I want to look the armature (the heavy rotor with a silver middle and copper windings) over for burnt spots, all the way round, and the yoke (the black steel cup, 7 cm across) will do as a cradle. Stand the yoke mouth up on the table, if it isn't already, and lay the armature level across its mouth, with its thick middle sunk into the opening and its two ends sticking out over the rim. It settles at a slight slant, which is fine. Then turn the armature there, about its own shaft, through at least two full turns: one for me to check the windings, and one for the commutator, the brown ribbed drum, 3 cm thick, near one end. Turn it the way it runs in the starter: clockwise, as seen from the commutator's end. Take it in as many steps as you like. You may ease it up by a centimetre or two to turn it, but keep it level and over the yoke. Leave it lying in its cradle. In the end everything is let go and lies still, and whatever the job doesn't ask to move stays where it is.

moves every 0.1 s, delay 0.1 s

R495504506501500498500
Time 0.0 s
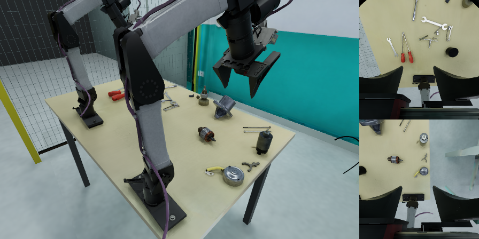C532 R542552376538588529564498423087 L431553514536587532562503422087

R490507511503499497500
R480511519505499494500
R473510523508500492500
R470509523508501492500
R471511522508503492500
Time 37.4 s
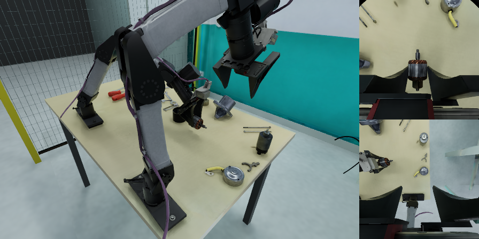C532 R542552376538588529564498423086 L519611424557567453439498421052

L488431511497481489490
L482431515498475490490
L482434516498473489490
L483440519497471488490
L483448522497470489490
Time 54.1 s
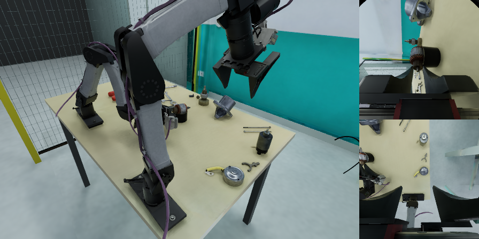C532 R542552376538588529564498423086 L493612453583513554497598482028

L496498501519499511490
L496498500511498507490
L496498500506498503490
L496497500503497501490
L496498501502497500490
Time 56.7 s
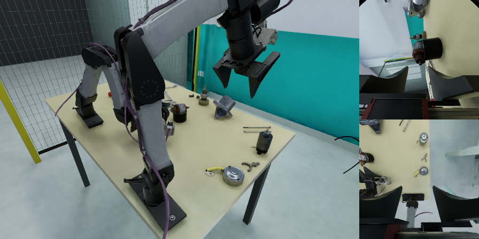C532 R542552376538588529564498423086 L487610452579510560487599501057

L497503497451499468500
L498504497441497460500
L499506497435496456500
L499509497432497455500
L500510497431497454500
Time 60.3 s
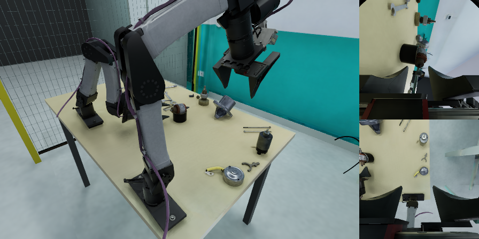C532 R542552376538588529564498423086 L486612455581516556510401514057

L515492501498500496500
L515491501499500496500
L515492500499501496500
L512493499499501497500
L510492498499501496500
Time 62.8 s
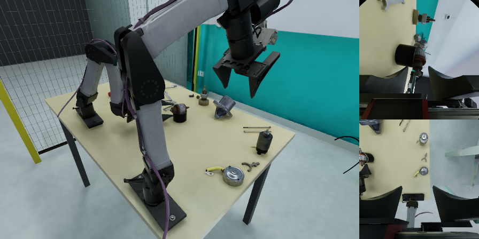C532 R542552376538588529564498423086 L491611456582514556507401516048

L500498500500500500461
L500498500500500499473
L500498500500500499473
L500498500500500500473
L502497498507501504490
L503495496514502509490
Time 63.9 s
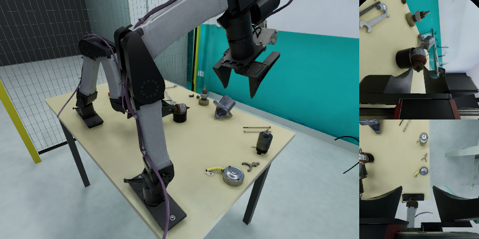C532 R542552376538588529564498423086 L492611455581516556537412470028

L499499499570510546490
L499500500571510546490
L498500502572510547490
L498500503572509547490
L498501504573508547490
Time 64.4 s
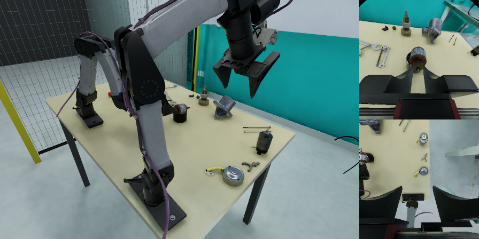C532 R542552376538588529564498423086 L492610453582514555556492418028

L498501504573508547490
L497501505574507547490
L497500505574507547490
L496500505575507547490
L497500504562504539490
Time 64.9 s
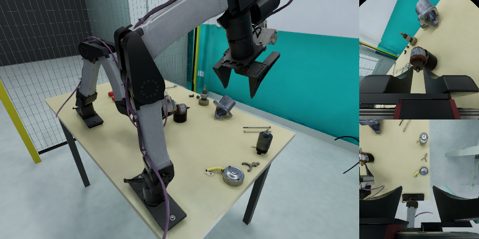C532 R542552376538588529564498423086 L493611453584513553522580445028

L499500501549502530490
L499500500537500522490
L499500500530500518490
L498500500521499512490
L498500501514498507490
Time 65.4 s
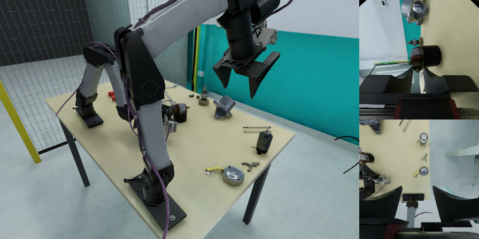C532 R542552376538588529564498423086 L492612454583514553488599493028

L498500500508497503490
L498499500506497501490
L498499500504496500490
L498499500504496500490
L498499501503497500490
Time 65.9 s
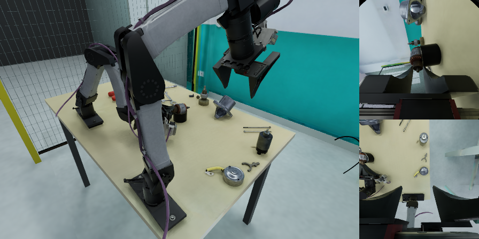C532 R542552376538588529564498423086 L492612453583513554484599501028

L499499501502497500490
hold
hold
hold
L500498501
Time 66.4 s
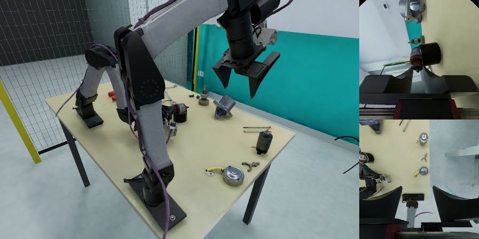C532 R542552376538588529564498423086 L492612454582512556483599502028

hold
L494498498499500499530
L490497495499500499530
L487497494499500500525
L487499493
L487501495499503501500
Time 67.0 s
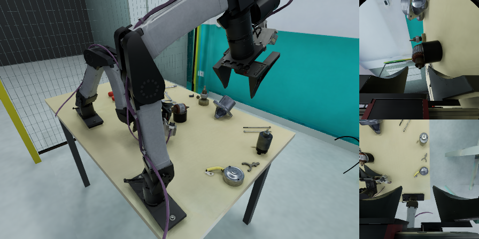C532 R542552376538588529564498423086 L490610452580510559485599503057

L488505498499503502500
L490508500483502492500
L491509502467500480500
L492509502450498468500
L493511502440496462500
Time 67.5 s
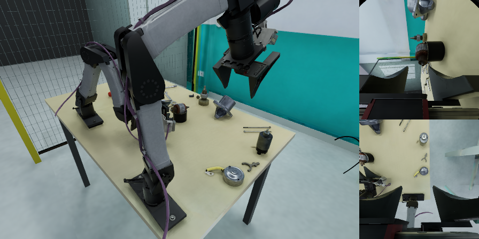C532 R542552376538588529564498423086 L488608451580509559499599487057

L494514501434496458500
L495515500431496455500
L495517501430496455500
L496517500429496455500
L497515498428497454500
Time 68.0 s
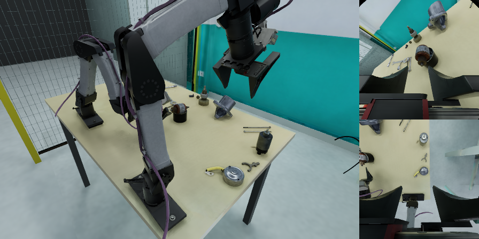C532 R542552376538588529564498423086 L486607452578509562550550429057

L498514496428498453500
L498514495429498454500
L497514494429498455500
L497512494429498454500
L496511494429498454500
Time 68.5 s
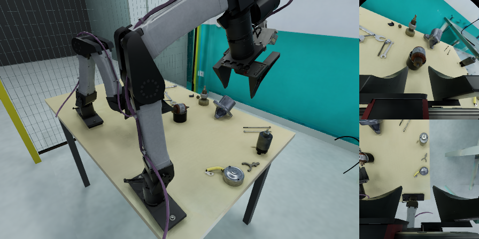C532 R542552376538588529564498423086 L487607452578510562557449436057

L495515496433499458500
L493523497438500464500
L491523499450501473500
L489520499460502479500
L490519500474504489500
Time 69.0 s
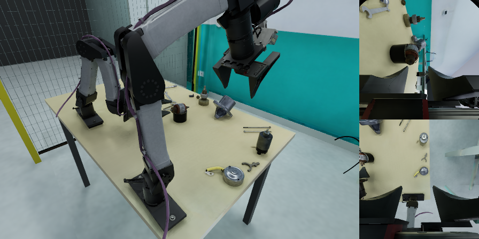C532 R542552376538588529564498423086 L487605452579509561513401498057

L491522499485505497500
L492522499493506502500
L492523499496506505500
L492524499498506506500
L492524498499506507500
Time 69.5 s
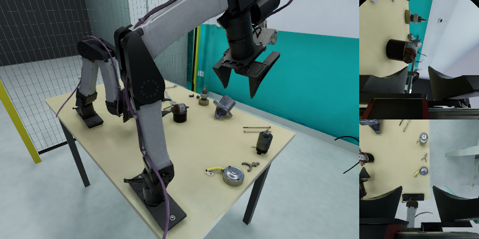C532 R542552376538588529564498423086 L487604452580509560500401515057

L494520498500505506500
L497513497500504504500
L499507498500503502500
L500503499
hold
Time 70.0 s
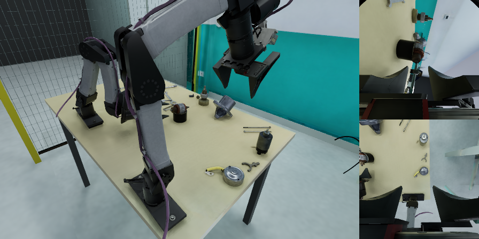C532 R542552376538588529564498423086 L485610452582514556506401515057

hold
hold
hold
L504500504
L508501506
L511501507
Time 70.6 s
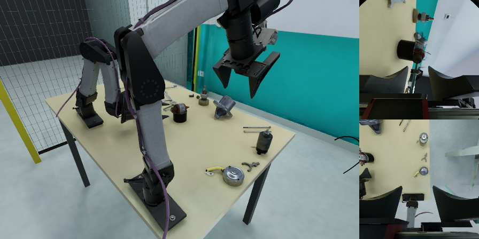C532 R542552376538588529564498423086 L485610452582514556507401515057

L510498502
L512495500
L514493499
L515493500
L515494500
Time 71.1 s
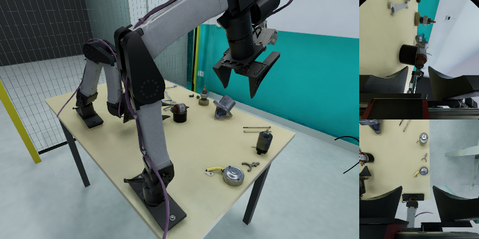C532 R542552376538588529564498423086 L487612455581516556508402515057

L514494500
L511494499
L510492497
L509492496
L508492497
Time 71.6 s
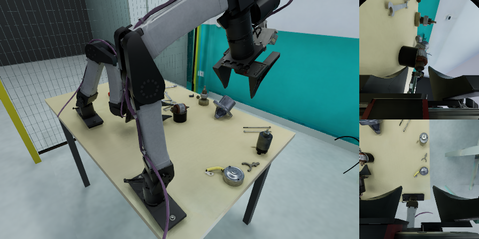C532 R542552376538588529564498423086 L489613456581516556508402515057

L508493497
L507493497
L506494498
L503497499
L502498499
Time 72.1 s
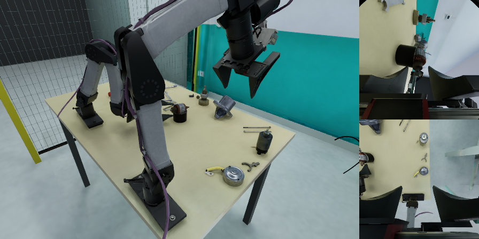C532 R542552376538588529564498423086 L490611456582514556507401515057

hold
hold
hold
hold
L500500500500500500460
L500500500500500500460
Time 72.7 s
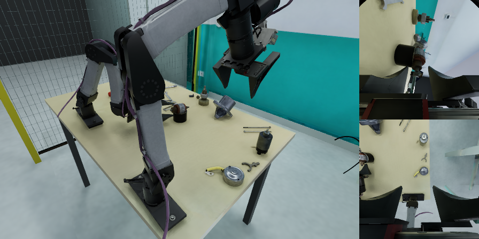C532 R542552376538588529564498423086 L491611456582514556507401515048

L500500500500500500461
L500499500499500500473
L500499500499500500473
L500499500499500499473
L501497499506501504490
L502496497513502509490
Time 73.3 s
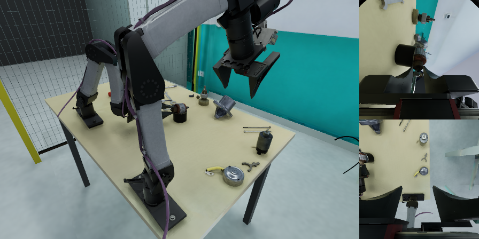C532 R542552376538588529564498423086 L491611456582514556507401515028

L502495497532504522490
L501494498548507532490
L500494499560509539490
L500495499566510542490
L499495499568511544490
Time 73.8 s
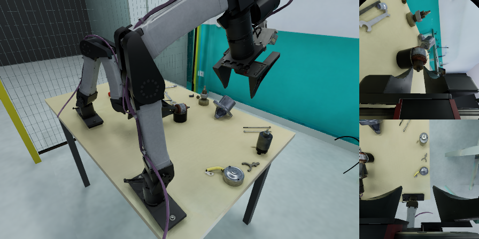C532 R542552376538588529564498423086 L492611455581515556537412470028

L498495499570511546490
L497496500571511547490
L497496501571510547490
L496496502571510547490
L496497502572509546490
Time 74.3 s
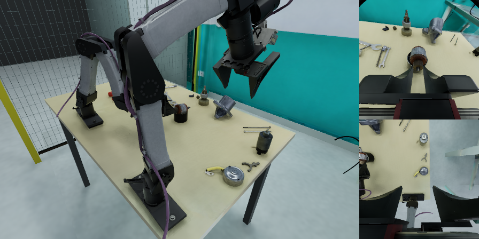C532 R542552376538588529564498423086 L493611454582514556557493418028

L495498503572509546490
L495498504573508547490
L494498505573508547490
L494497505573507547490
L495498504560505538490
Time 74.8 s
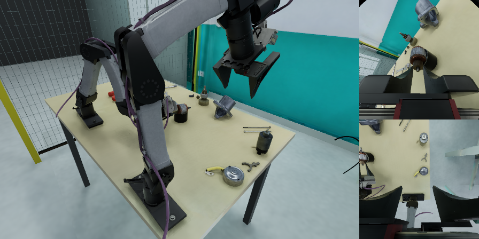C532 R542552376538588529564498423086 L493612453583513554522581446028

L496498501547503530490
L496498501536501522490
L496499501529500518490
L496499501520499511490
L496498501512498506490
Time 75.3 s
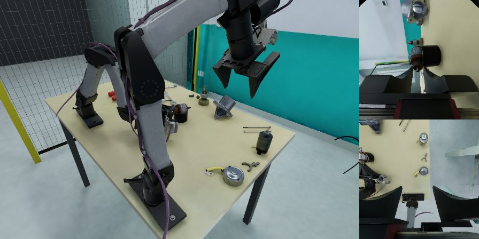C532 R542552376538588529564498423086 L493612454583513554488599494028

L496498501507498503490
L495498501504497502490
L495498501503497501490
L496498501502497500490
L496498501502497500490
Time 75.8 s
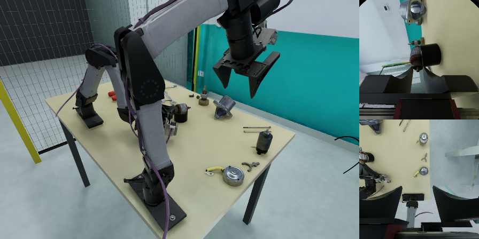C532 R542552376538588529564498423086 L493612454583513554484599501028

L497498501
L498498501
L499498501
L499498501
L499498501
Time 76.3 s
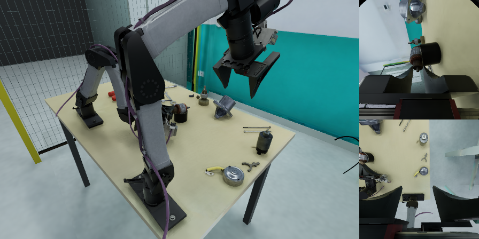C532 R542552376538588529564498423086 L492612454582512556483599503028

L500498500
L500498500
L500498500
L500498500
hold
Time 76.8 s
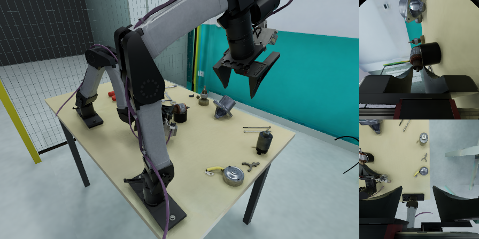C532 R542552376538588529564498423086 L492612454582512556483599503028

hold
L501498500
L495497497499500499530
L490497495499500499530
L487497494499500499525
L489498493498503500500
L489499494498504500500
L490502496498504501500
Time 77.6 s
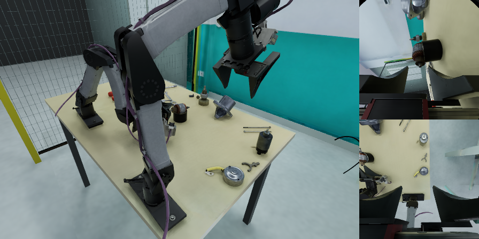C532 R542552376538588529564498423086 L489610452580510560485599504057

L492505498482502491500
L495505499466500479500
L496505499449498467500
L497507499439497460500
L497510500434496456500
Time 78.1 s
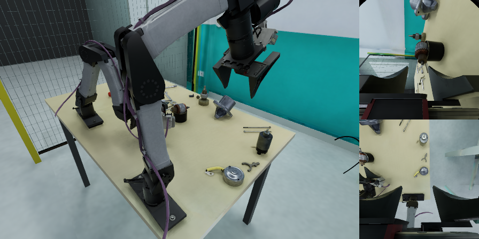C532 R542552376538588529564498423086 L487608451579509560508596475057

L498512499431496454500
L499513499430497454500
L500513498430497454500
L501512495429498454500
L502510493429499453500
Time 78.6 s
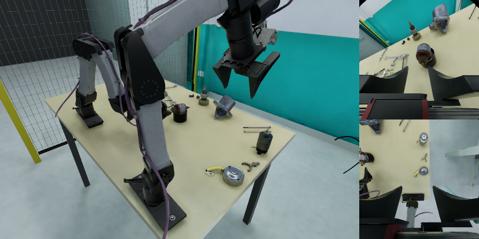C532 R542552376538588529564498423086 L486608453577510563558531425057

L502509492429499452500
L501509492429499453500
L500509492430499454500
L499509492430499454500
L498511493433500457500
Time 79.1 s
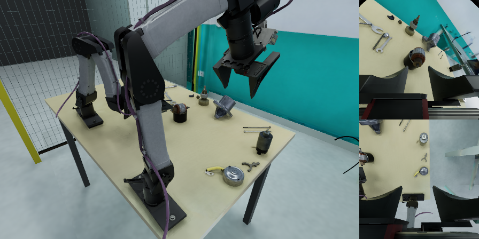C532 R542552376538588529564498423086 L487607453578509562550431447057

L496518495438500462500
L494519496450502471500
L493517497460503478500
L494516497475505489500
L495517496485506496500
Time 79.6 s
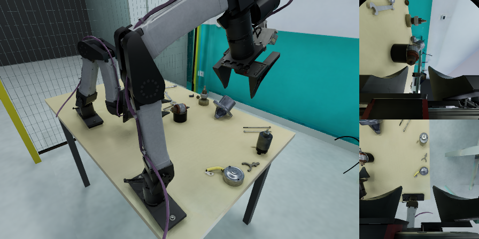C532 R542552376538588529564498423086 L486606453578509561507400506057

L495517496492507501500
L495519496496507504500
L495519496498507505500
L495520496499507506500
L497517495500507505500
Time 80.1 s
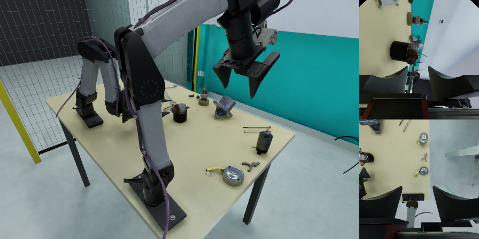C532 R542552376538588529564498423086 L485606453579511560502401515057

L500511495500506504500
L501506496500504502500
L501502497
hold
hold
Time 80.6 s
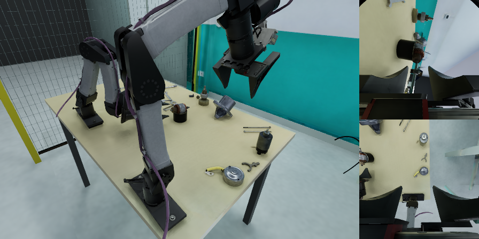C532 R542552376538588529564498423086 L485610452582514556506401515057

hold
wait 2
L505500504
L509500506
L511501507
L511497502
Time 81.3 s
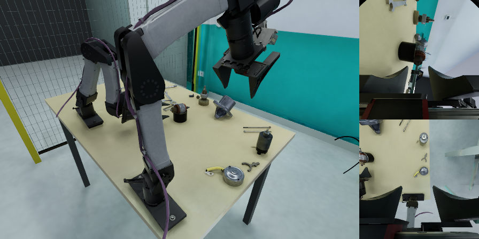C532 R542552376538588529564498423086 L485611454581515557507401515057

L512495500
L514494500
L515495501
L515495501
L515494501
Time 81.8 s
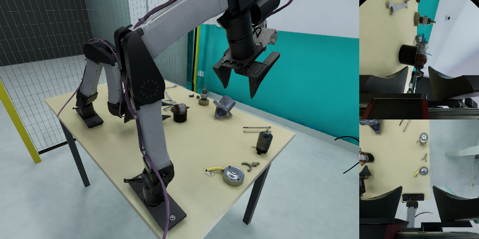C532 R542552376538588529564498423086 L488612456581516557508402516057

L512494499
L510494498
L508493497
L508493497
L508493498
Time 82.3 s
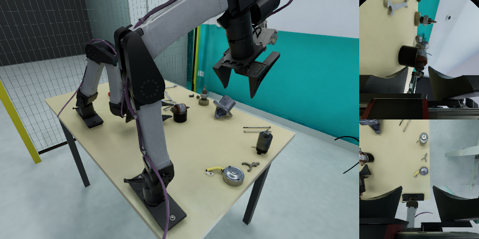C532 R542552376538588529564498423086 L489613456581516556508402516057

L508492498
L506494499
L503497499
L502498499
hold
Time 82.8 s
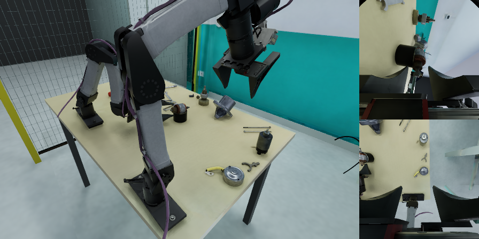C532 R542552376538588529564498423086 L491611456582514556507401515057

hold
hold
hold
L500500500500500500460
L500500500500500500460
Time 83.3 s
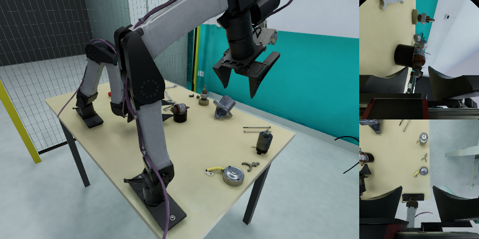C532 R542552376538588529564498423086 L491611456582514556507401515048

L500500500500500500461
L500499500499500499473
L500499500499500499473
L500499500499500499473
L501497499506501504490
L502496497513502509490
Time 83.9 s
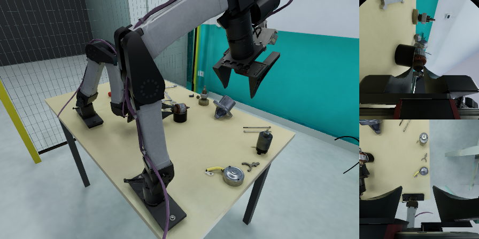C532 R542552376538588529564498423086 L491611456582514556507401515028

L502495497532505521490
L501494498548507532490
L501494499560509539490
L500495499566510543490
L499496500569510545490
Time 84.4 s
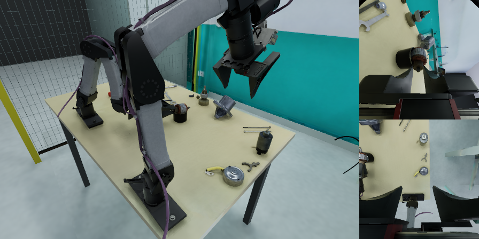C532 R542552376538588529564498423086 L492611455581515556537412470028

L498496499570510547490
L497497500571510547490
L496496501571510547490
L495497502571510548490
L495498503572509547490
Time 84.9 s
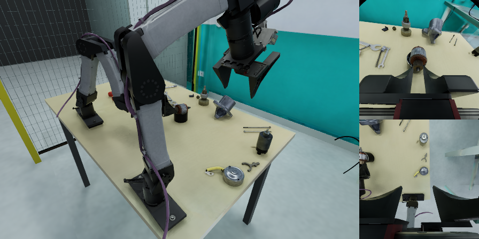C532 R542552376538588529564498423086 L493611454582514555557492418028

L495498504572508547490
L495498504572508547490
L495498505573508547490
L494498504573508547490
L495498503560505539490
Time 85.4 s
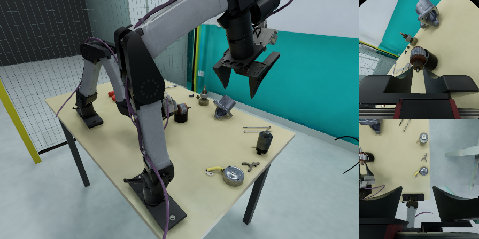C532 R542552376538588529564498423086 L494612454583512554523581446028

L497498501547503531490
L496498500535501522490
L496499500529500518490
L496499501520499512490
L496498501512498507490
